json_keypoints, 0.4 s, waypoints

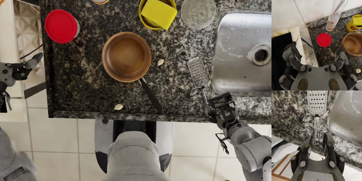R 242 -294 48, 29 21 -93, 42 -91 -8, 36. L 455 343 242, 79 -21 -58, -28 -96 -2, 121. Camera 472 24 767, -25 -1 -97, 4 -100 0
{"right": {"points": [206.7, -318.9, 159.5, 230.0, -268.0, 49.7, 253.5, -319.0, 45.5]}, "left": {"points": [360.6, 368.0, 312.2, 435.3, 275.0, 240.7, 474.3, 410.0, 244.0]}}

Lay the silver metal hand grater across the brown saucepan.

{"right": {"points": [196.2, -313.3, 128.0, 223.9, -265.9, 18.3, 243.9, -312.3, 15.0]}, "left": {"points": [360.1, 367.2, 311.4, 434.8, 276.2, 239.4, 473.1, 407.1, 242.8]}}
